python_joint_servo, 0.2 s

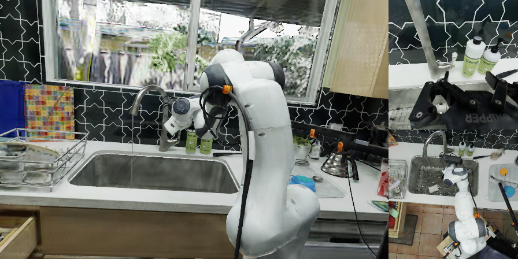R joints -14 19 -24 -104 -91 170 -75, 654 -432 170, 53 -70 -48, -79 -61 1, 85. Camera -127 486 473, 60 -77 -24, -77 -63 10
arm.servo_j([-0.239, 0.337, -0.412, -1.821, -1.580, 2.969, -1.309])
arm.gripper.move(0.085)

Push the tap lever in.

arm.servo_j([-0.219, 0.287, -0.441, -1.886, -1.640, 2.949, -1.240])
arm.gripper.move(0.088)
